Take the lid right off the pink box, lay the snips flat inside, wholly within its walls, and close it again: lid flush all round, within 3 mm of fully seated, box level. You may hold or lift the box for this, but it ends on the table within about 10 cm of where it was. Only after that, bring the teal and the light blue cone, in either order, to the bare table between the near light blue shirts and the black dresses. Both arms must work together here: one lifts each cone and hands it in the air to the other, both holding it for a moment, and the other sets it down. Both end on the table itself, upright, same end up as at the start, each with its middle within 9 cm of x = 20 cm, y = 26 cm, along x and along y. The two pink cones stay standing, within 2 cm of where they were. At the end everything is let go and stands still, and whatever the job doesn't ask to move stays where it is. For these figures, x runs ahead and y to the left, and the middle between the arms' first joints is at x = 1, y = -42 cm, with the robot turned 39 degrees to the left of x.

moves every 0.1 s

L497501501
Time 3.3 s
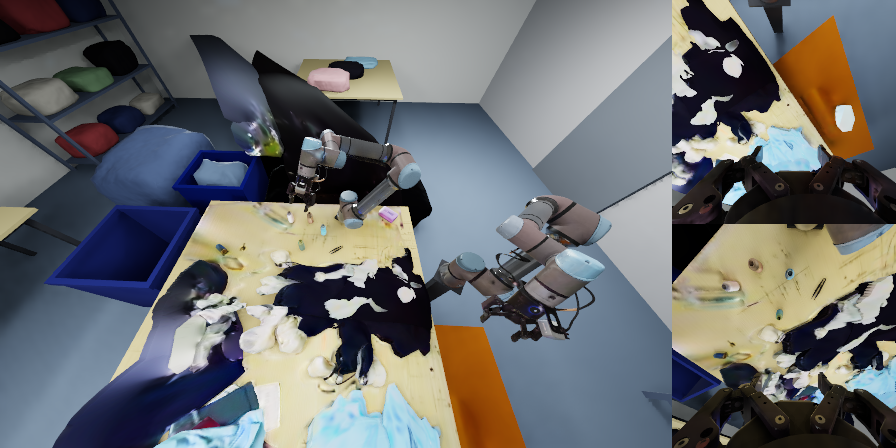C555 R455680404471587459582501442087 L632680271469586460579499438088

L489504504500502500500
L476509510501504499500
L461515517501507498500
L445522526502510498500
L430528537502512497500
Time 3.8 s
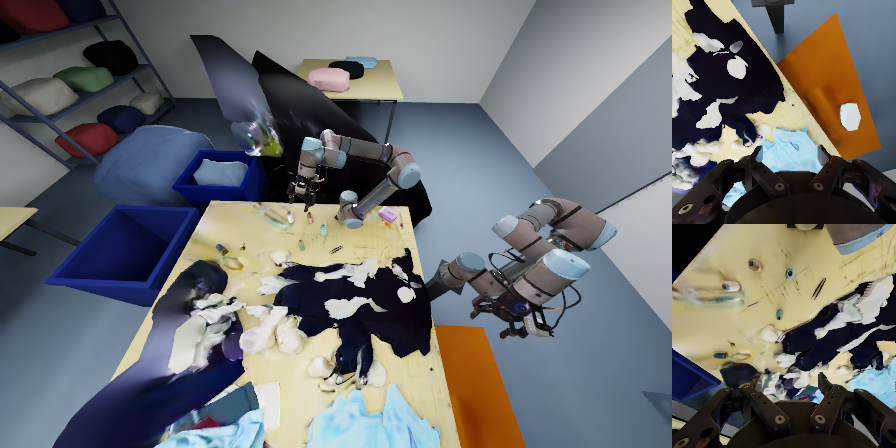C555 R455680404471587459582501442087 L624683275468587462576499434088

L419534550502515496500
L411538564502517496500
L407542578501519496500
L428533565500515497500
L430535575500516497500
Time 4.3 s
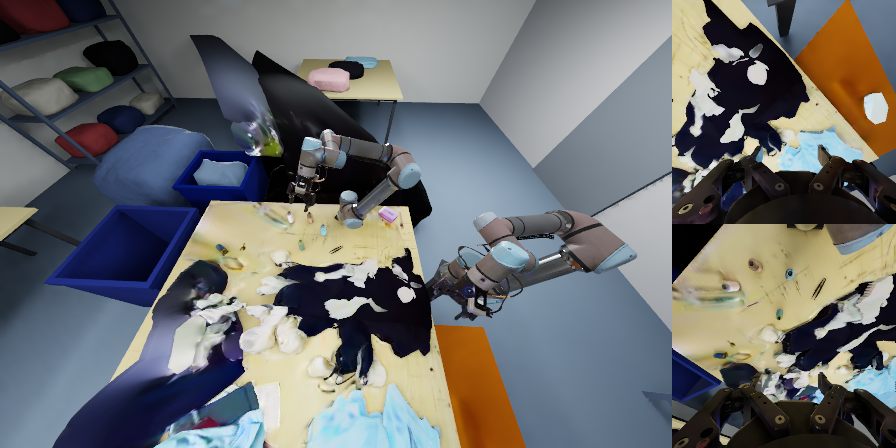C555 R455680404471587459582501442087 L599694293466589469563498423088

L432537587499517497500
L432541603498519496500
L447533585498516497500
L452534595497517498500
L458535602497518498500
